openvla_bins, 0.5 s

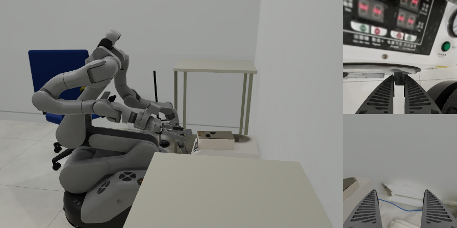R 54 96 1456, 93 32 17, 6 33 -94, 119. L 115 321 2106, 33 94 -7, -19 0 -98, 26. Base. Camera 1238, 0 -94 -34

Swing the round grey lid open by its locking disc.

128 128 128 128 128 128 252 105 126 137 138 161 145 47 128 128 128
